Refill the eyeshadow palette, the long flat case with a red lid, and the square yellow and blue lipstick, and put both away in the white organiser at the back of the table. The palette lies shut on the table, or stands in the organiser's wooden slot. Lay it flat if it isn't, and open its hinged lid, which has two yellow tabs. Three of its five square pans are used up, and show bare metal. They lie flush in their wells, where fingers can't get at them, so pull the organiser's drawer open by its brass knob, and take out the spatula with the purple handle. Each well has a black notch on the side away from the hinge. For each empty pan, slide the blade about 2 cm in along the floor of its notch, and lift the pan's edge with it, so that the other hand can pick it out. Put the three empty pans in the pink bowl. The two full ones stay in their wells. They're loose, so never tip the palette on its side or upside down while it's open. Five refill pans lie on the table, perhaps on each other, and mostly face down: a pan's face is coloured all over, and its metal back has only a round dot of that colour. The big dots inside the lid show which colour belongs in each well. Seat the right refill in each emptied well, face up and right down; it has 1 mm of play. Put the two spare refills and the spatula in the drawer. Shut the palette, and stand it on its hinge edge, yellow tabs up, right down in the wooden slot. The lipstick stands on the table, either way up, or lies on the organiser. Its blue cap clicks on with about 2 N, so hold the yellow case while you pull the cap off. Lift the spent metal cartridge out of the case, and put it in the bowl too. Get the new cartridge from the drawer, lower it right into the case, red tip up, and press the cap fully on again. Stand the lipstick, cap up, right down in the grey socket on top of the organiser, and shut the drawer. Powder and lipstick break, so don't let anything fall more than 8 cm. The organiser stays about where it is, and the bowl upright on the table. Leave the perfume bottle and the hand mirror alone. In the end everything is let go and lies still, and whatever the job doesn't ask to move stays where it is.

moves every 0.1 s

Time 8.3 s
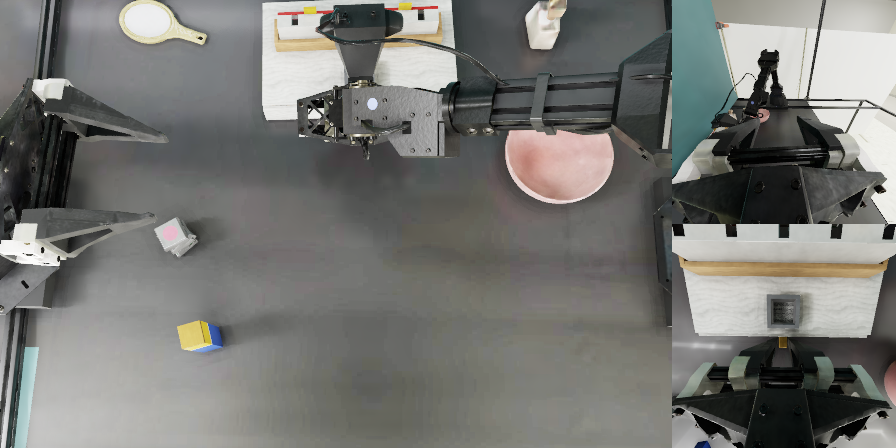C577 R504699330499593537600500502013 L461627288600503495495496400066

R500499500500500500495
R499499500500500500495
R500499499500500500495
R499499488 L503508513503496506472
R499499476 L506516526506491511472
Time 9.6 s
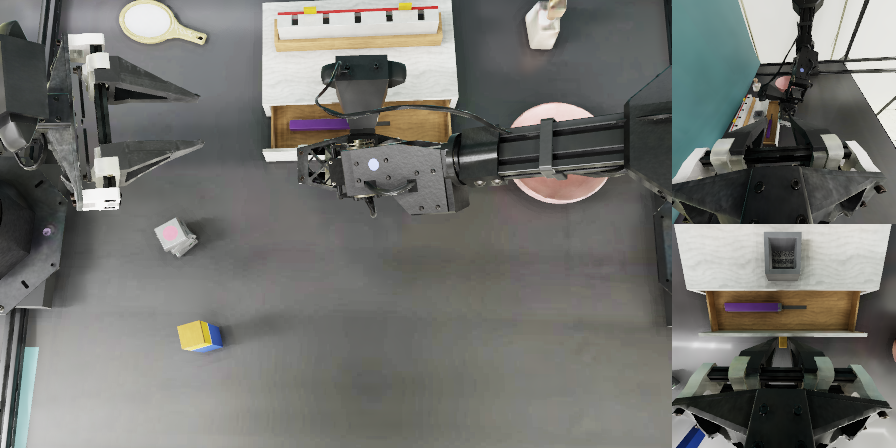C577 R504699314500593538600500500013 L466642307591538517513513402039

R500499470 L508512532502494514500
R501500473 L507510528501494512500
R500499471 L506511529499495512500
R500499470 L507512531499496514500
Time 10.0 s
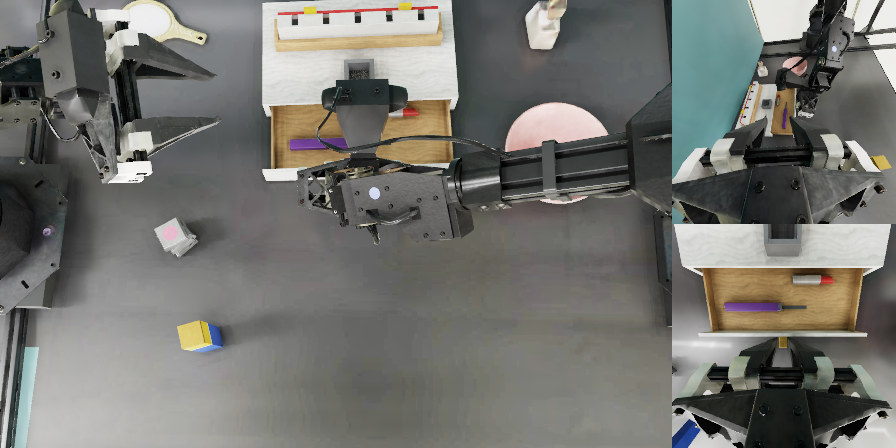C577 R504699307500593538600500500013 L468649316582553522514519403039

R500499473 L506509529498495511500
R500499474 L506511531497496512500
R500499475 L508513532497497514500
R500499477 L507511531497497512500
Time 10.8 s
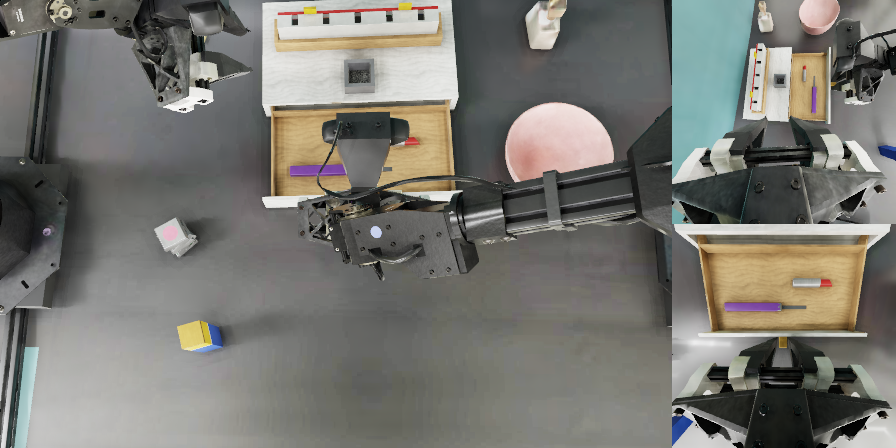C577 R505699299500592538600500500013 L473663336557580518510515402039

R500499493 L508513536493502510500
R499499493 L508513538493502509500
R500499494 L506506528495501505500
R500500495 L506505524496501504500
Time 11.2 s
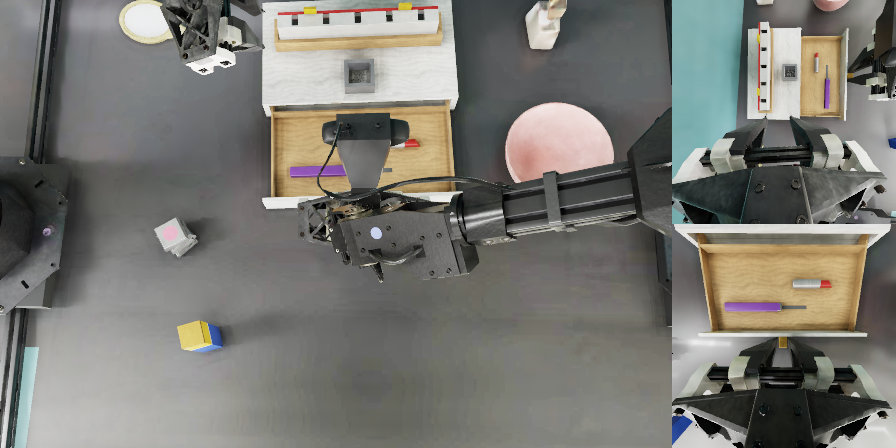C577 R505699298500593538600500500013 L475670347546588510505508400039

R500499495 L508504523496502503500
R499499495 L509503523496502502500
R500499494 L507500522497501501500
R500499495 L506498519498501500500
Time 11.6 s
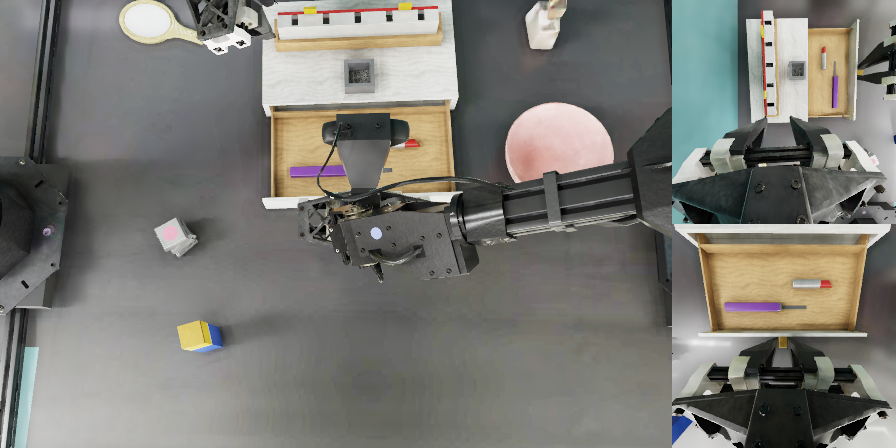C577 R505699298500593538600500500013 L478675353541591503501503400039

R500500495 L504495514499501499500
R500499495 L506493509
R500499495 L507492507500499498500
R499499494 L508492506
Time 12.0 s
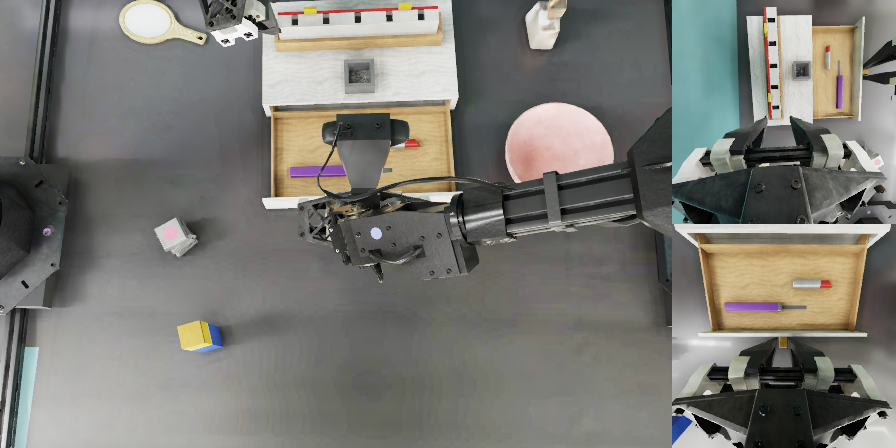C577 R505699298500593538600500500013 L479677355540592501500501400039

R499499495 L509492505
R500499495 L510492504500500498500
R499499494 L509492503
R499499495 L507490502
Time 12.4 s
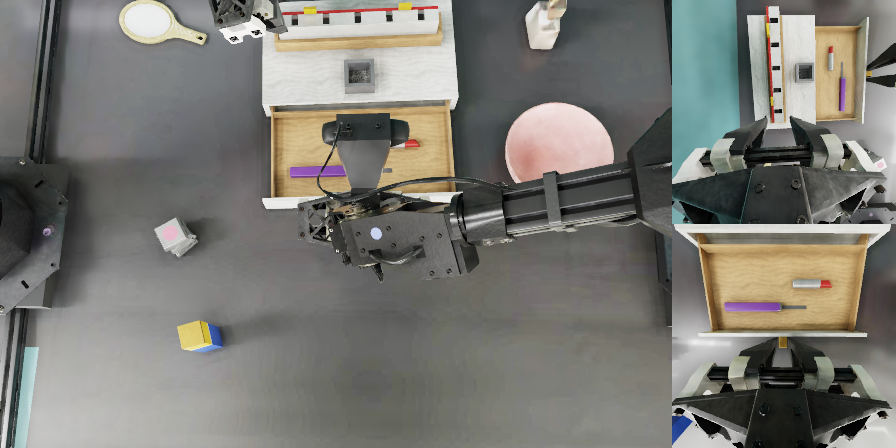C577 R505699298500593538600500500013 L481679357539592500500500400039

R499499494 L505488501
R499499494 L504487501
R500499495 L505486501502500497500
R499499494 L504487500501500497500
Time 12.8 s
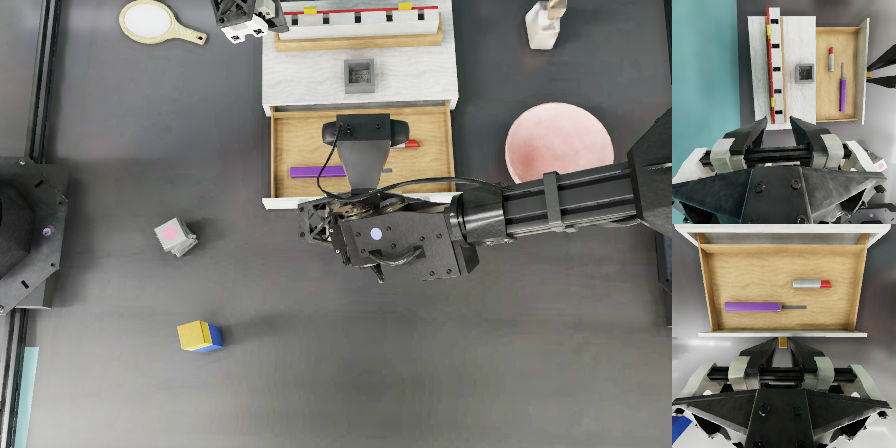C577 R505699298500593538600500501013 L481679357540592500500500400039

R499499495 L503488500
R500500495 L502490501
R499499494 L502490501
R499499495 L501494501
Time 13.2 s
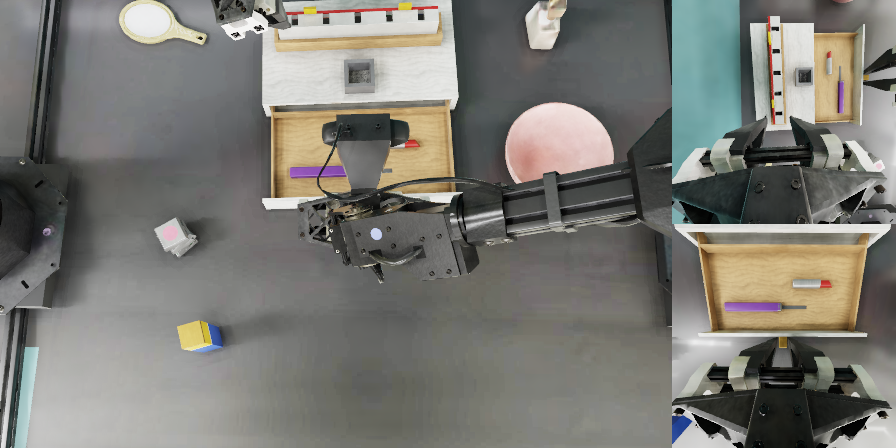C577 R505699298500593538600500501013 L482677357541591500500500400039

R499499495 L501497500
R499499495
R500499495
R499499495
R499499495
R499499495
R499499495
R499499495500498500519 L509506501
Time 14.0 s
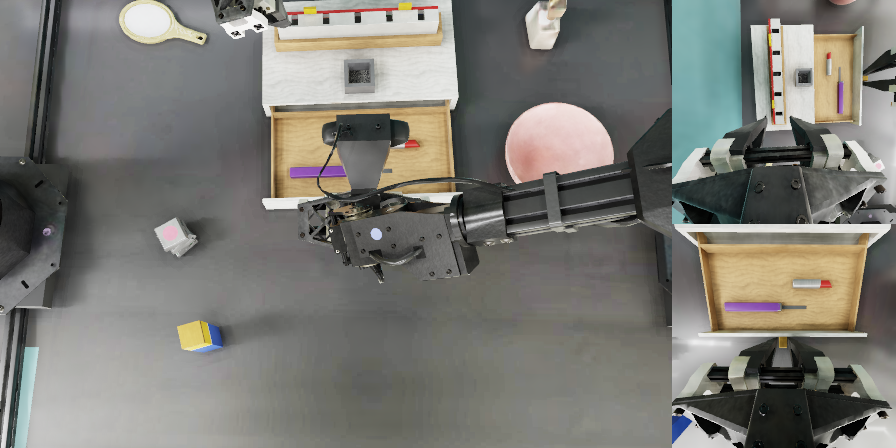C577 R505699298500593538600500501015 L482676357542591501500501400039

R499499495500498500519 L518512502500499500500
R500485491500499500513 L523518502
R500475490 L522521501
R499468491 L518518502
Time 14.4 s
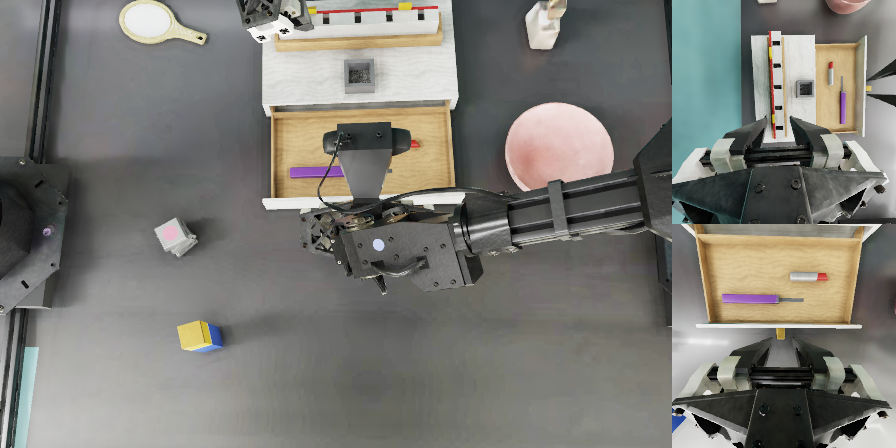C577 R506697294502593537600498501030 L490679357543590501500501400039

R495469492 L516517502
R494473495500499503500 L515517502
R495478496 L514516502
R494481498 L512513502
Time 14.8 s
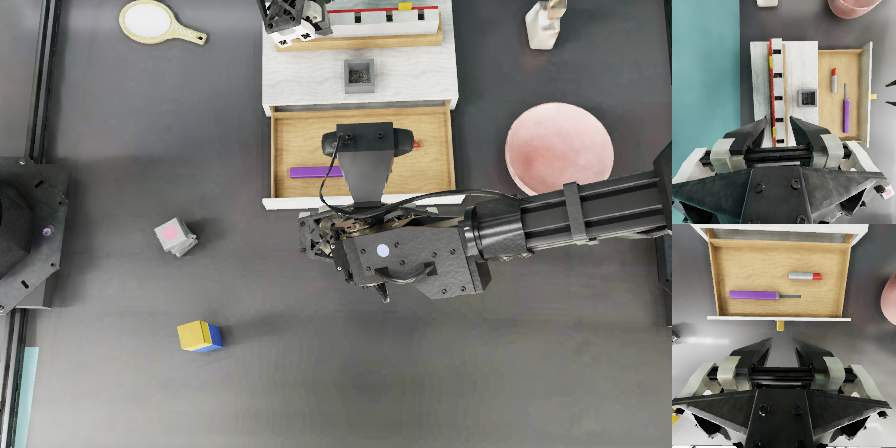C577 R506691292501593538600498502030 L495682357542591501500501400039

R494485499 L509512501
R493487500500500503500 L508512501
R494489500 L507512501
R495489501 L507511502
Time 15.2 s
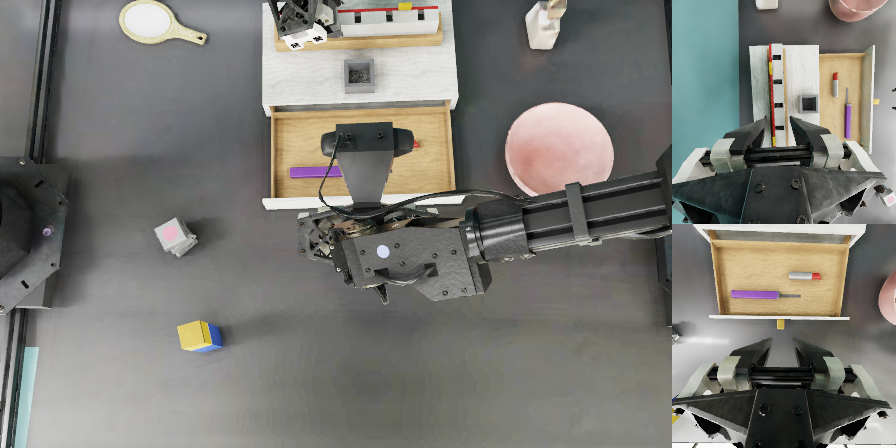C577 R506690292502593538600498502030 L498684357542591501500501400039

R494489501 L507511501
R494489501 L505510501
R495492501 L503508501
R498496501 L501507501
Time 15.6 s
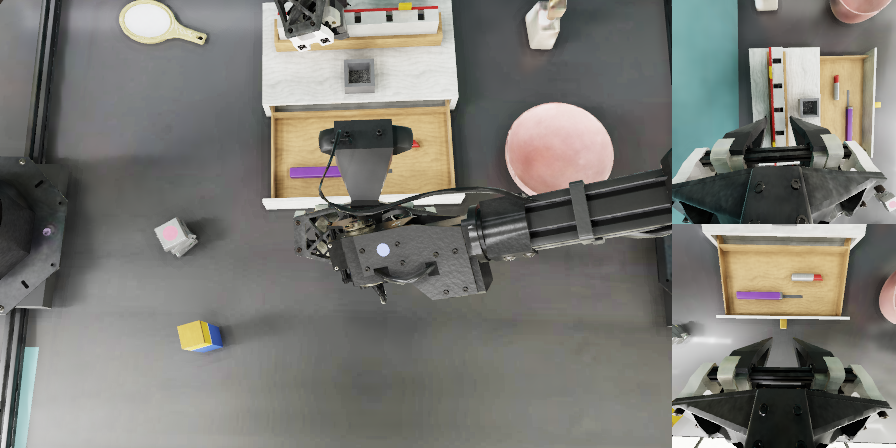C577 R505688292500593537600500502030 L500685357542591501500501400039

R499497502 L500507502
R500499502 L500506501
L500506501
L499505501
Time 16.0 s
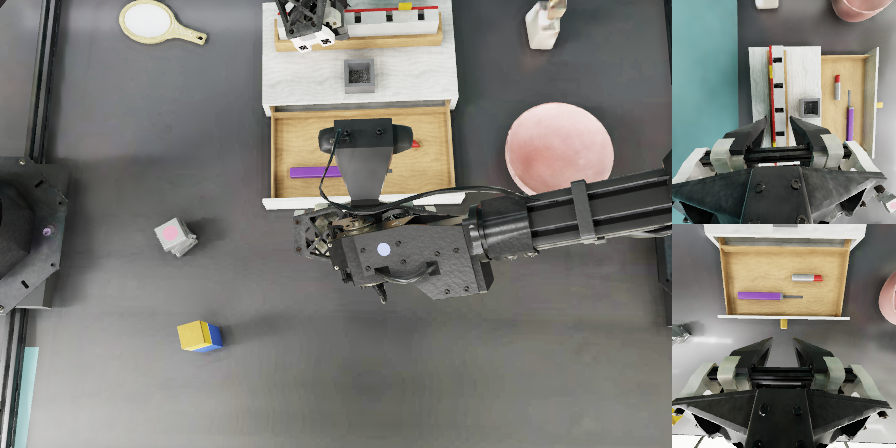C577 R505688292499593538600500502030 L500686357542591501501501400039

L500503501
hold
hold
hold
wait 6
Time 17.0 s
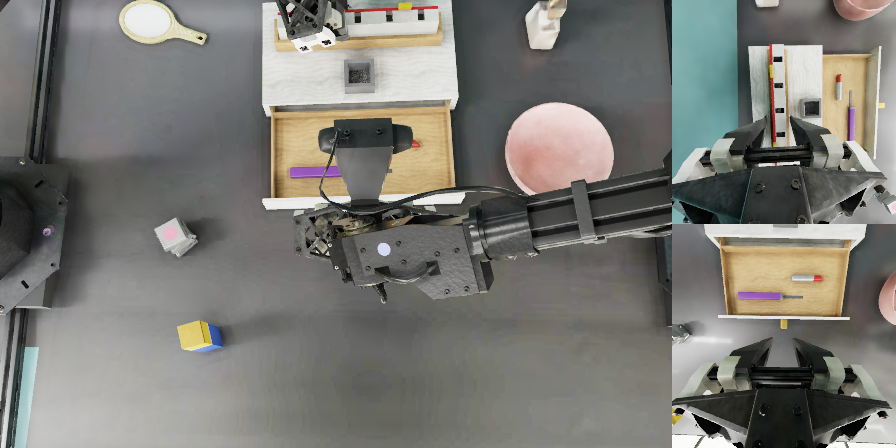C577 R504688292499593538600500502030 L500686358542591501501501400039

L500500499500499500471
L500499499500499500471
L499501499500500500483
L499500500500500500489
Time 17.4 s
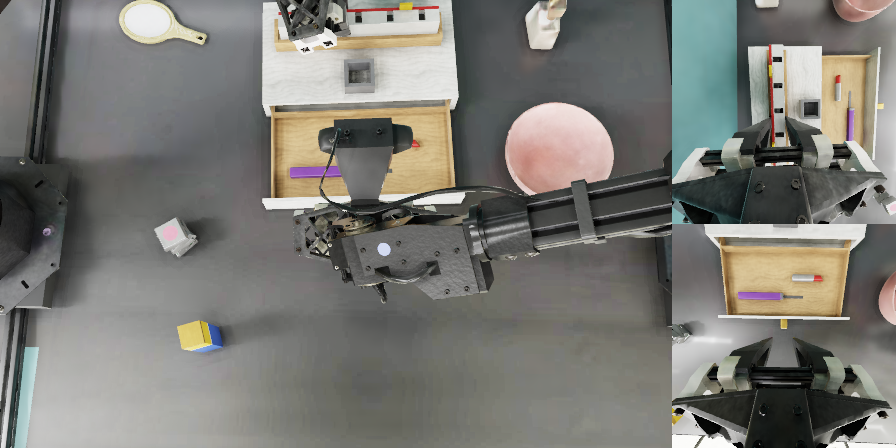C577 R504688292499593538600500502030 L500686357542591501501500400022

L499500500500500500488
L499499500500500500488
hold
hold
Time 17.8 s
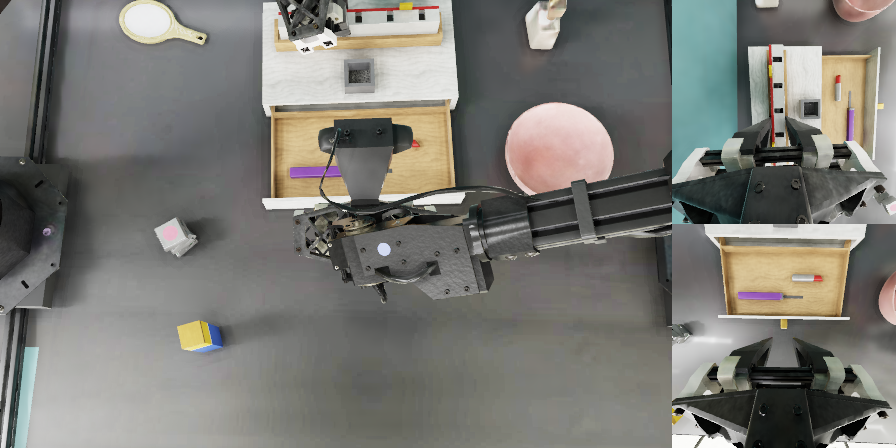C577 R504688292499593538600500502030 L500686357542591501501500400022

R501496499500492499535
R501492499499484498535
R503489499499479498522
R505490499499479498505
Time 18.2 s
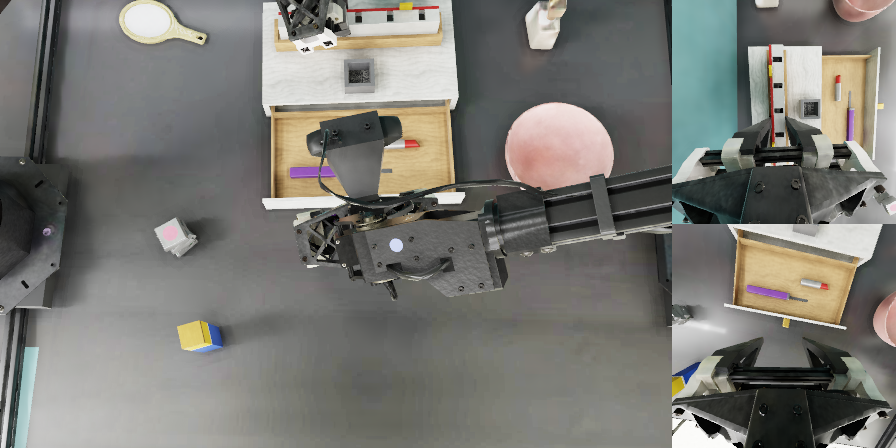C577 R504684291493593536597498522065 L500686357542591501501500400022

R505491499499479498500
R505491499500479497500
R505491499500479497500 L500495500
R505491499500479498500 L499491500
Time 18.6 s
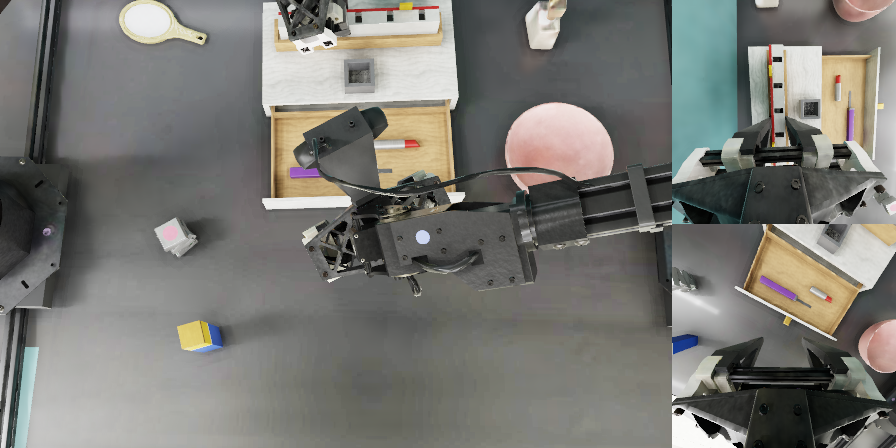C577 R505680291486593533587496549065 L500686357541591501501500400022

R505492500501479498500 L499487501
R505492500501479498500 L500483501
R505492498502479498500 L502479501
R505492499502479499500 L502476501
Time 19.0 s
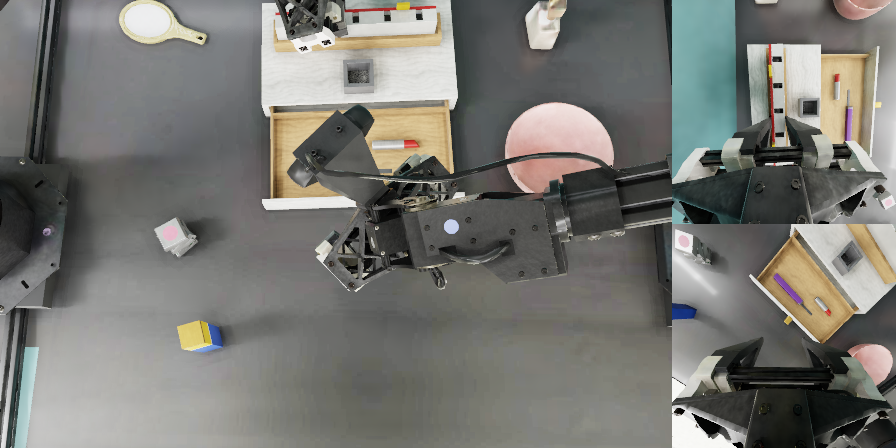C577 R506676290479593530570493571065 L499686357540592500501499400022

R505492499502479499500 L503466502
R504492498503479499500 L504457502502500497490
R504493499503480499500 L504450498503504496490
R504492499503480500500 L505448493504507495490
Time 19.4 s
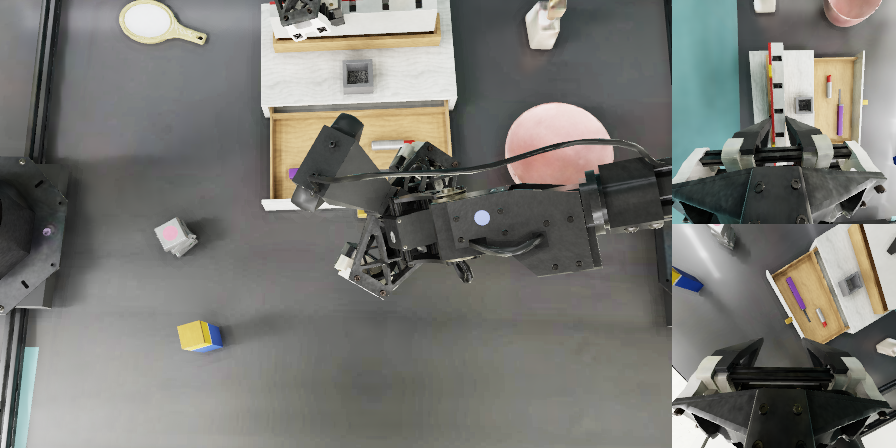C577 R507671289472592527547489587065 L498677356539592499499499400022

R504493499504479500500 L507456485506513493490
R504493499504479500500 L509464478507518491490
R505494498504479499500 L509473472508520491490
R504493498505480499500 L507481468507521491490
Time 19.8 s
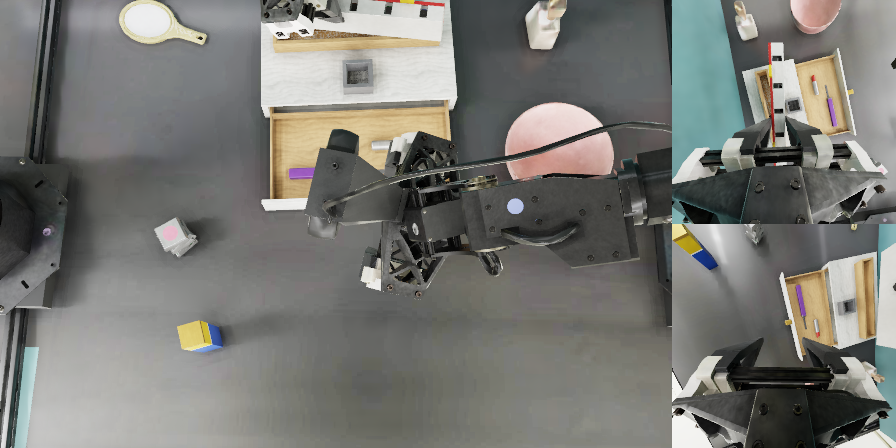C577 R508667289465591523521483596065 L499668350546589497478508403022

R504493498505480500500 L507484468507521491490
R504494498505480500500 L506484469507520491490
R504493498505480501500 L506484470507519491490
R503494498506481501500 L506485470506519491490
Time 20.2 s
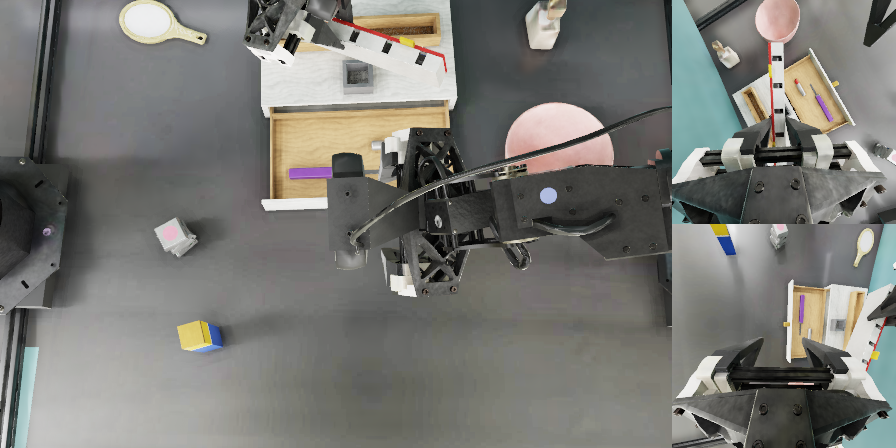C577 R509662288458588520494475597065 L500666340551585491455519413022

R504495498507481501500 L506485469506520490490
R504495497507480501500 L506486469506520490490
R503495497507480501500 L506486469507519490490
R503495498507481501500 L505486469506519491490
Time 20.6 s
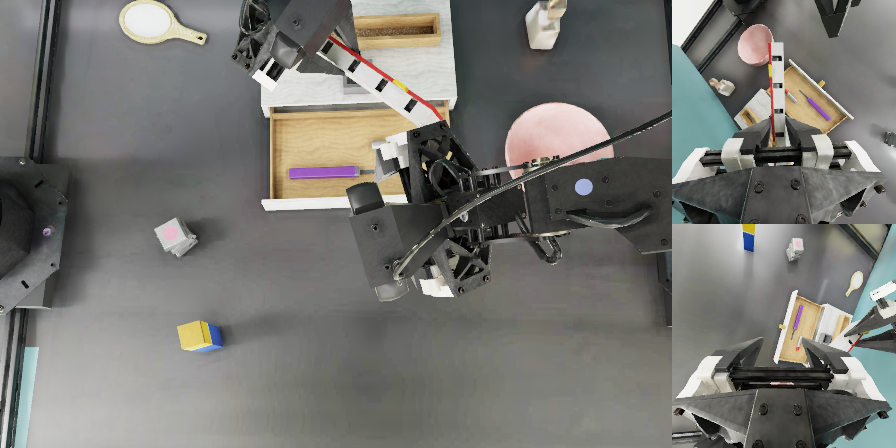C577 R510658287451586517470465589065 L501663330557581485437531429022

R504495498507481501500 L505487469506519491490
R504496498507481501500 L505487469506519490490
R503497497508482501500 L504488469506519490490
R503497497508482501500 L505488469506518490490
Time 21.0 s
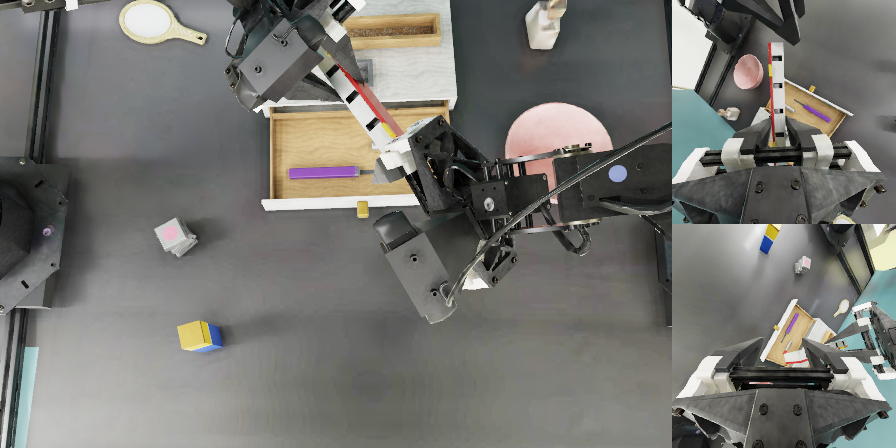C577 R511654286445583513449454573065 L502661321560577478425544450022

R503497498508482502500 L505488469506518490490
R503496498508482502500 L504489469505518490490
R503496498509483502500 L504488468505519489490
R503497497509483502500 L504488469505518489490
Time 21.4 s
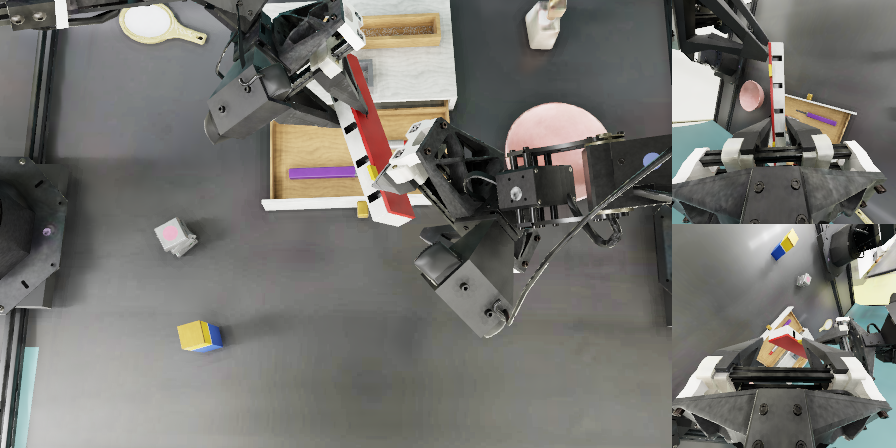C577 R513650285439579510435444551065 L503658311563572470422557474022

R502498497509483503500 L504489468505518489490
R501499497509484502500 L504489468504518490490
R500503499505490501500 L503491477502512493490
R500504498504492501500 L502492480501510494490
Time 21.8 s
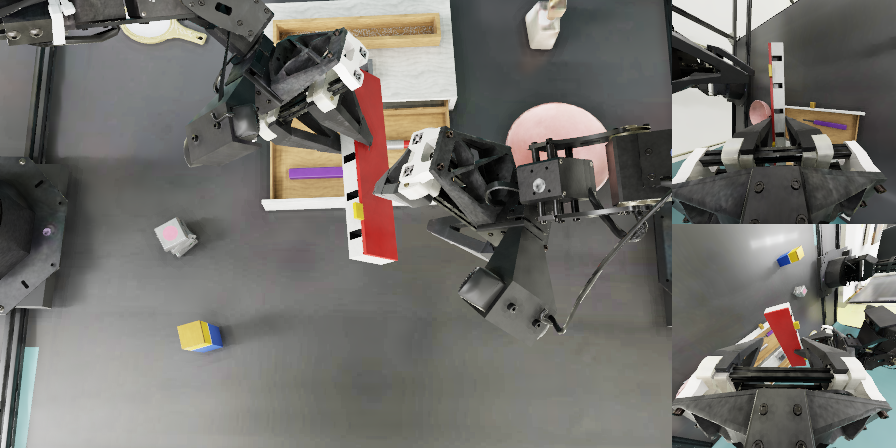C577 R513646284434575507430436531065 L503656303563568463425566494022

R500504499505491501500 L502492481502510493490
R500505499505491500500 L502492480502510493490
R499506499502495500500 L502493483500507495490
R498506499505492501500 L501495488498504498490
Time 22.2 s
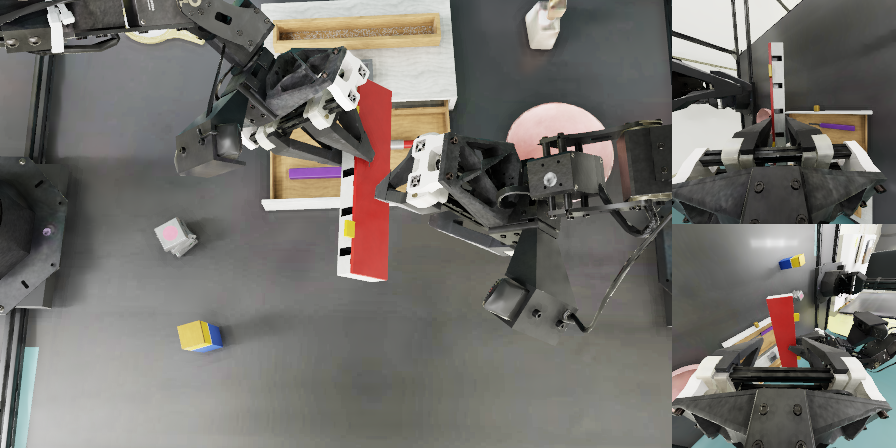C577 R514645284432573505429432517065 L504655299564565459430571504022

R497506498508488502500 L501496493498501499490
R495509499506490501500 L501496495
R493513499502495500500 L501496495
R492516500 L501496495
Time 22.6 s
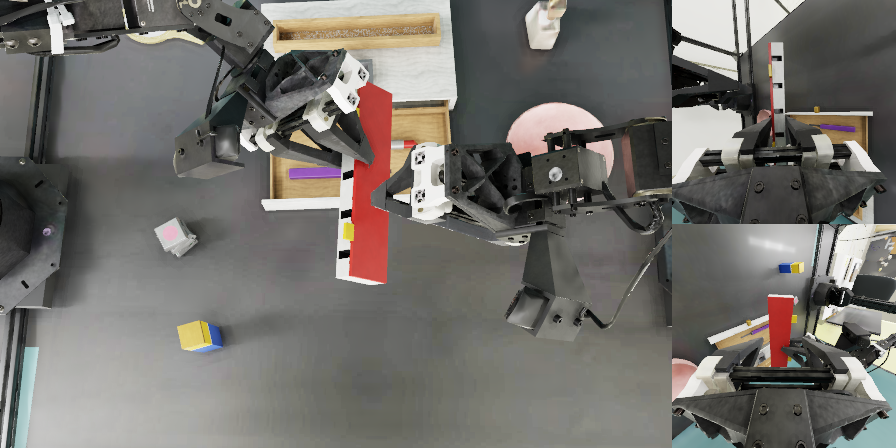C577 R512644283428570503430428502065 L504655298564565458430571503022

R492518500500499498500 L501497496
R492518500 L500498497
R494517500499500497500 L500499498
R496516501499501497500
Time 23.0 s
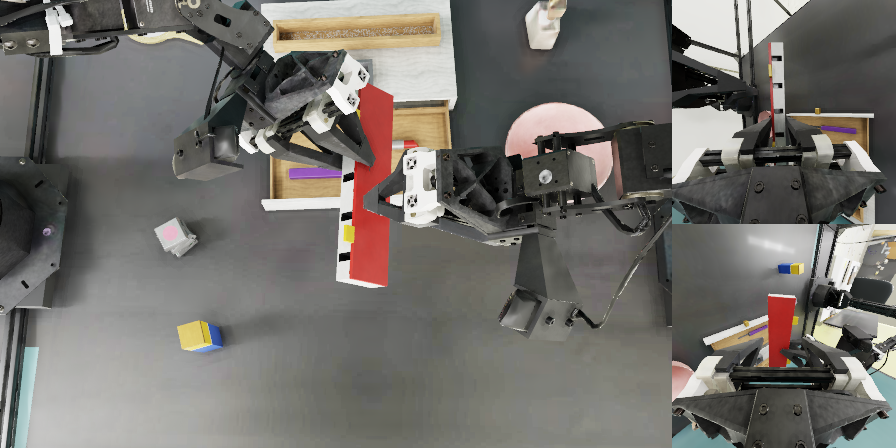C577 R511645283428569502431428499065 L504654298564564458430572503022

R497514501498501497500
R497514501498501497500
R498515500498502496500
R498514500498502496500
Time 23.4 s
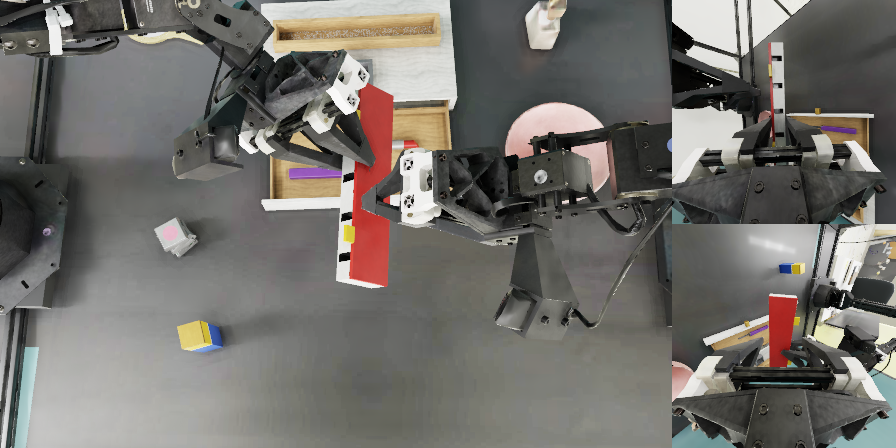C577 R511646283429570502430429500065 L504654298564564457430572503022

R498511500498501497500
R499506500
R499503500
hold
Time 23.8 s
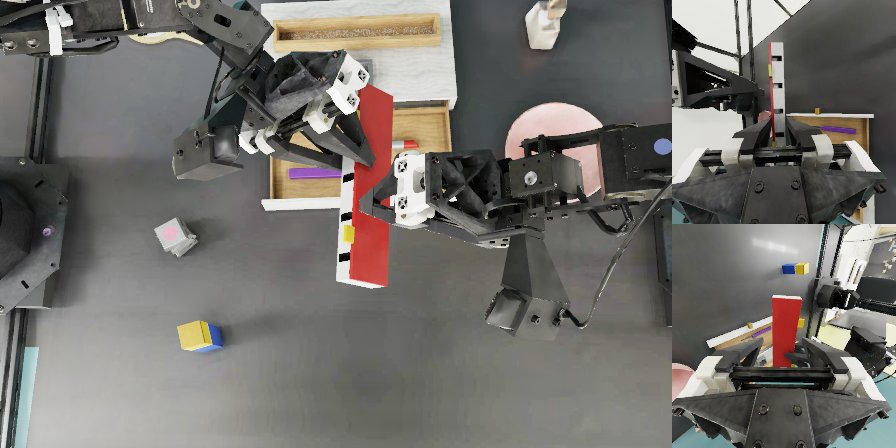C577 R510648283430571502429430501065 L504654298564564457430572503022

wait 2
R493505501498501500500
R488509502497501500500
R485509503496502501500
R486503502497502501500
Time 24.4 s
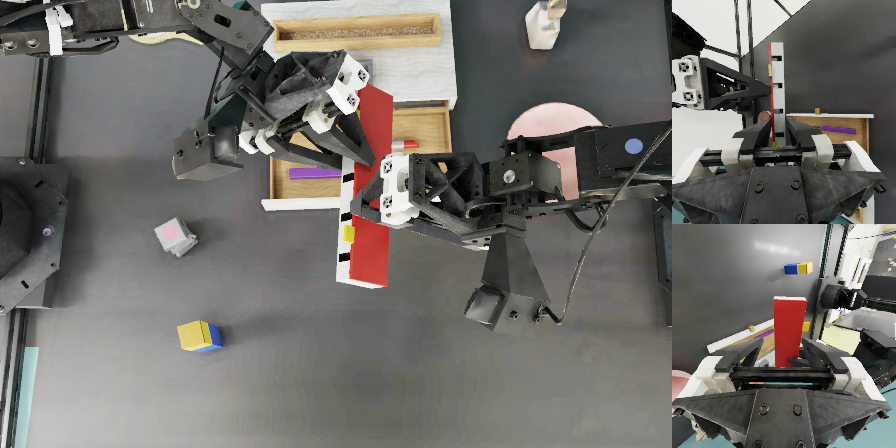C577 R508653284431573500427431505065 L504654298564564457430572503022

R488501500
R490500499
R490500500
R490499500
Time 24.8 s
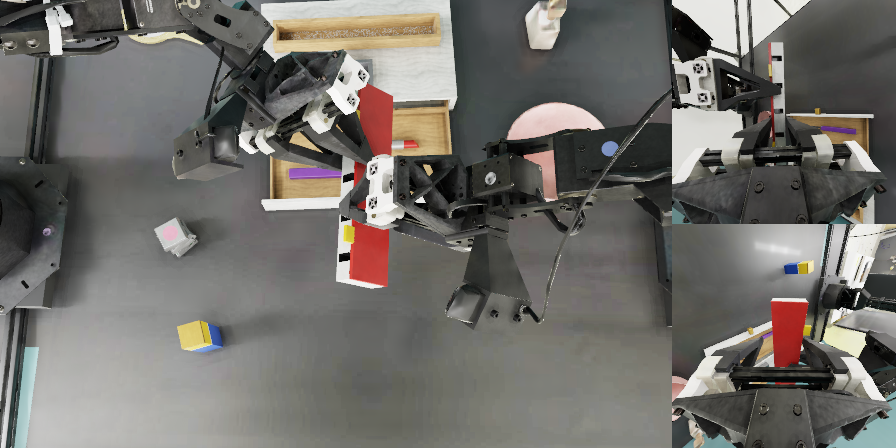C577 R505655284432573500427432505065 L504654298564564457430572503022

R490499500
R490499499
R492497499
R495494500
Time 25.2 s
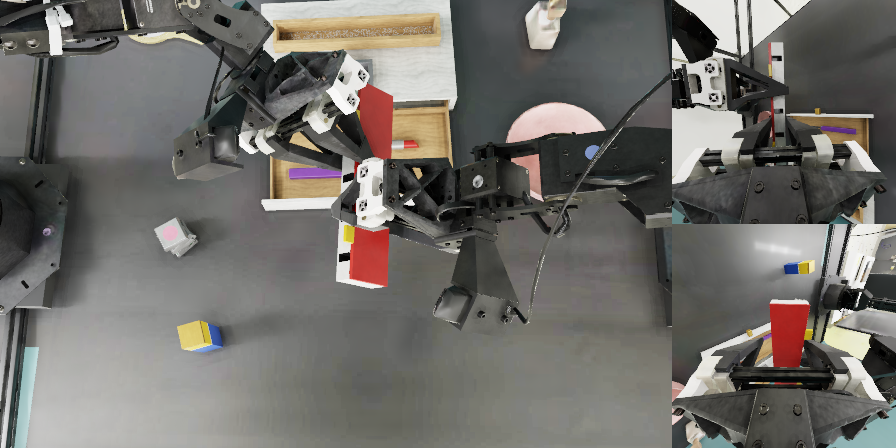C577 R503657284432573500427432506065 L504654298564564457430572503022

R496493499
R497493499
R497493500
R496493500
R497495499
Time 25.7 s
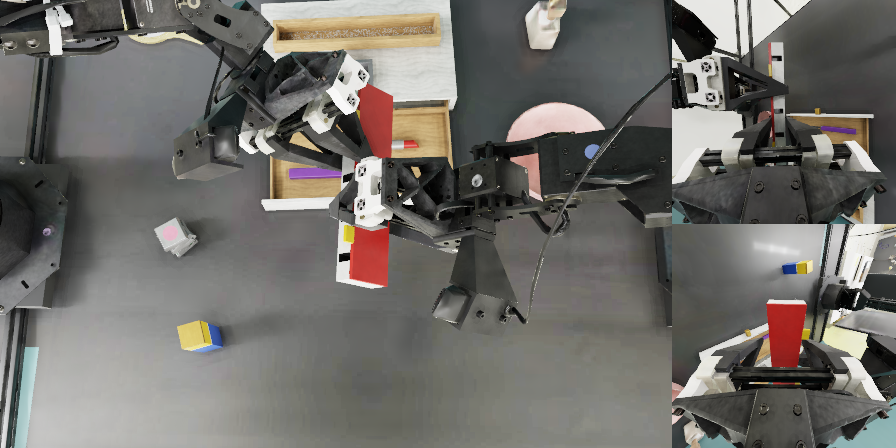C577 R503656284431572500428431506065 L504654298564564457430572503022

R499496500
R499498499
hold
R500498499
hold
R500499500500500501470
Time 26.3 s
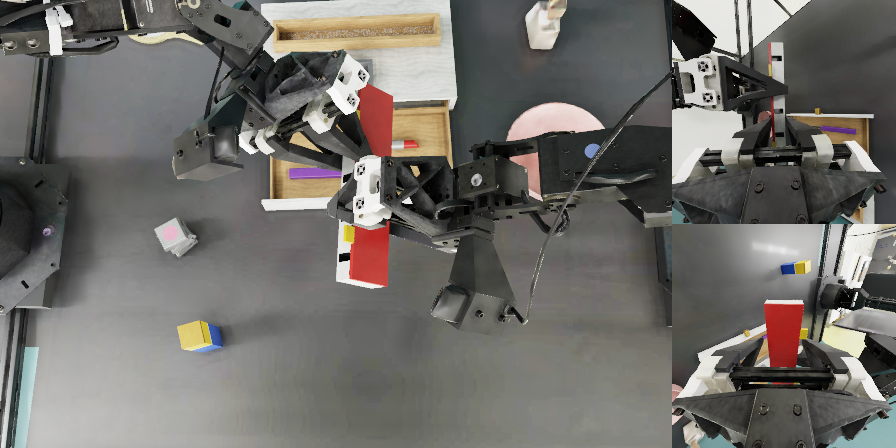C577 R502656284431572500428431506059 L504654298564564457430572503022

R500498500500500501470
R500499500500500501482
R501499500500500500489
R501499500500500500489
R501500500500500500489
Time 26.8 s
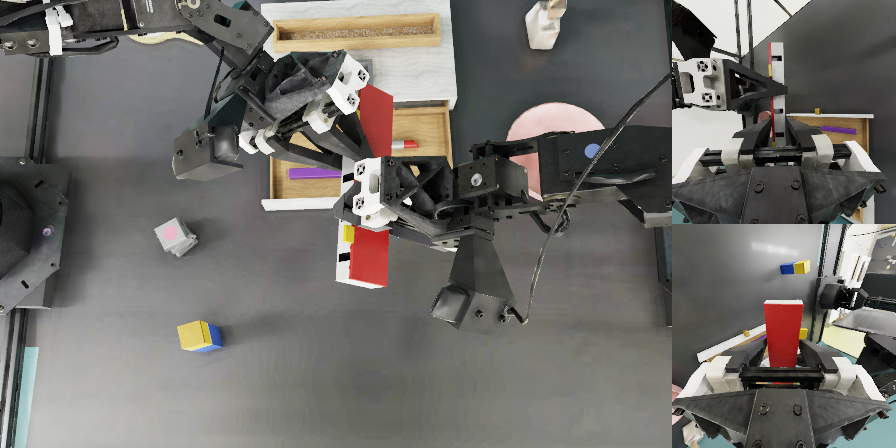C577 R502656284430572500428431506048 L504654298564564457430572503022

L500500499500500500517
L500500499500500500517
L500501500500500500513
hold
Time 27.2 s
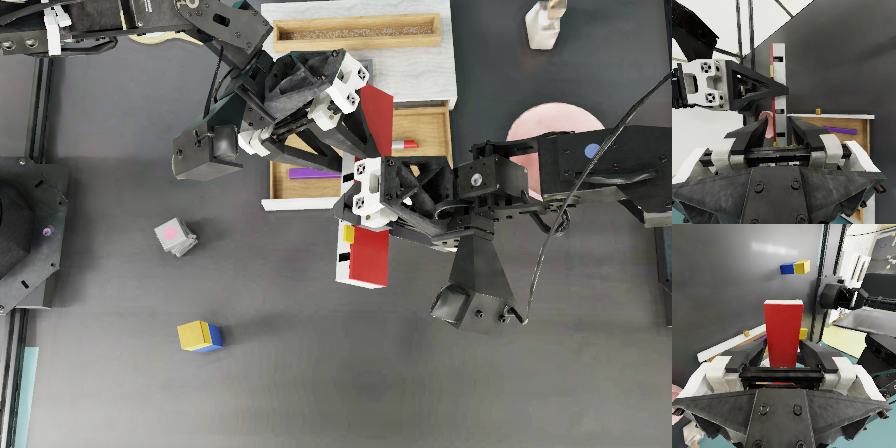C577 R502656284430572500428431506048 L504654297564563457431572502037

L500502501
L500502501
L499503500
L490492507
L480483514
L478481516
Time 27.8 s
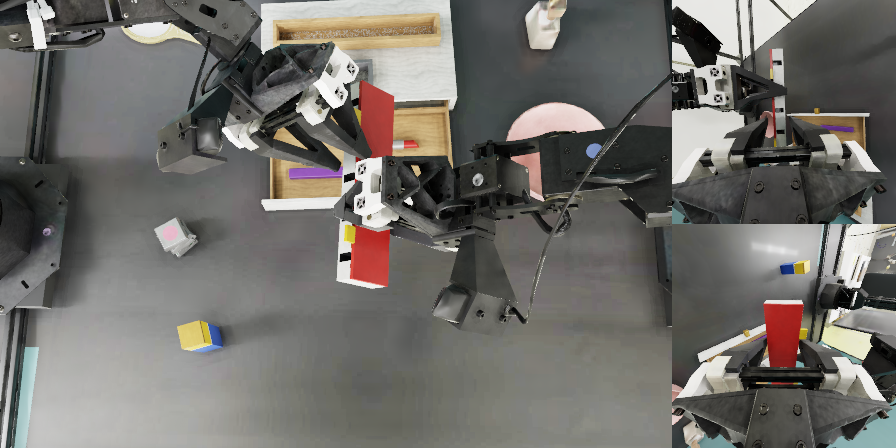C577 R502656284430572500428430506048 L501650299564563457431572504037

L477487511498493504508
L476494502496488508508
R500510488499498494490 L478500494495486509505
R502521477498497487490 L482505490495486510500
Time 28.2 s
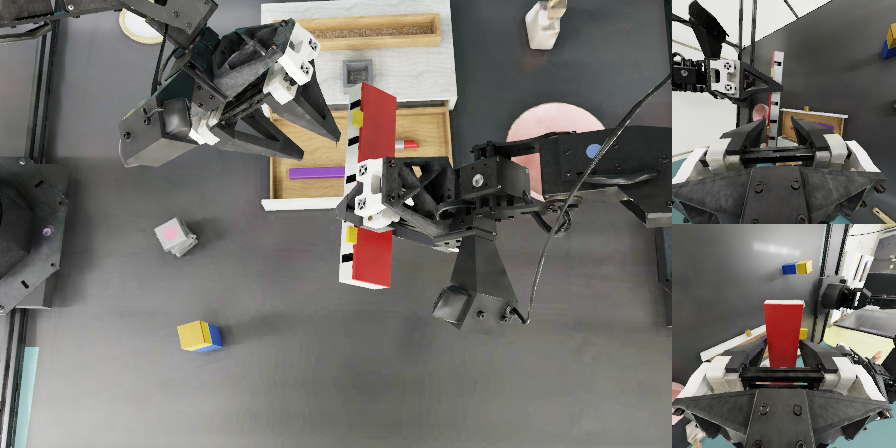C577 R503657283433574500426433507048 L493647300564567462425566489045

R500523475498497486490 L487507489496490508500
R499524470498497485490 L488509489496489507500
R498526470498498484490 L487510489495486508500
R498524474499498486490 L489509491496488507500
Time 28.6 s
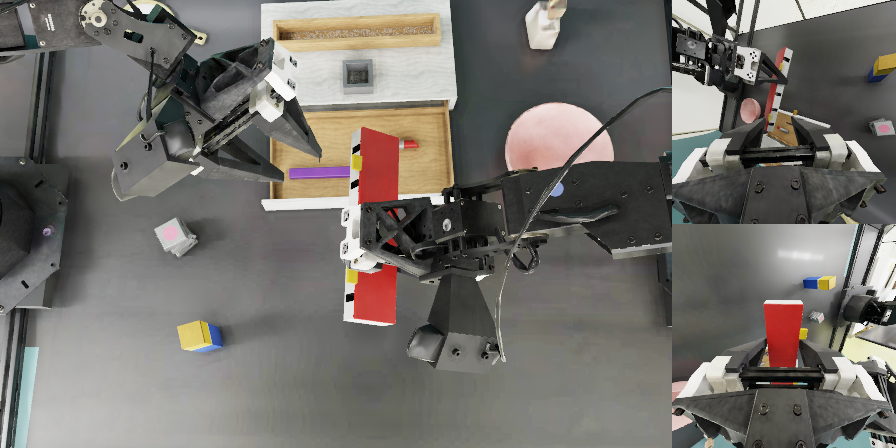C577 R504666274448585496415448507048 L488649296563570468423557473045

R498525472500497485490 L488509488496489507500
R499527472500497483490 L487510488496487507500
R499525474500498485490 L489509490497489506500
R500525473501498485490 L489510489497489506500
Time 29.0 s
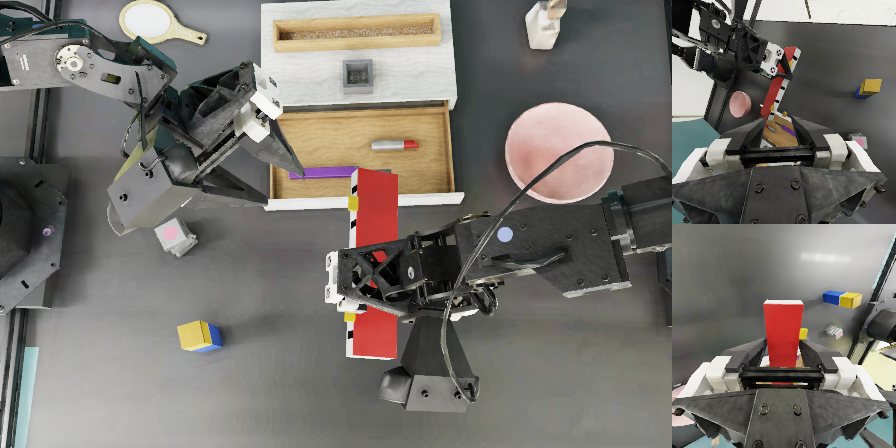C577 R505674266464593495407464506048 L484651291562573473424549458045

R500527470501498483490 L487510489496486506500
R500524473502498485490 L489510492497488506500
R501525472502498485490 L488510489498489505500
R501527471503498484490 L487511490497487505500
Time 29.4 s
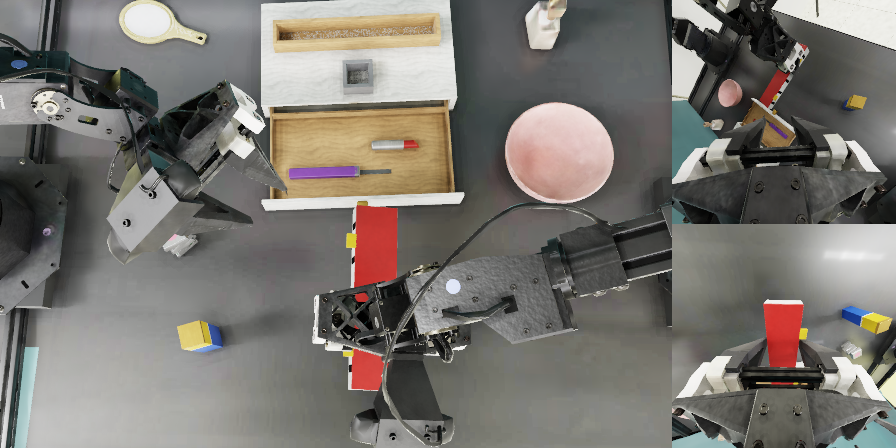C577 R505682258482598496402482504048 L480654287561576479429541442045

R501525474503499485490 L489510491498488505500
R501529476503498488490 L489509490498489504500
R501533479503498490490 L489510490498488504500
R501536482503499490490 L488511490498488504500
